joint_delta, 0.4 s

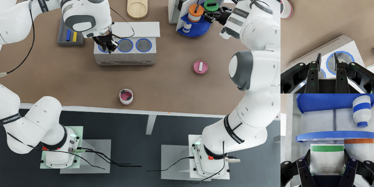R joints 9 11 -15 -121 109 142 53, 705 -369 165, 76 50 -41, -55 84 1, 70. L joints 59 54 -113 -127 50 96 135, 408 163 173, 0 0 -100, 41 91 1, 30. Camera -187 -27 1094, 37 1 -93, 6 -100 1

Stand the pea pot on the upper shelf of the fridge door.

R499536501525525497481460 L500500500500500500500499
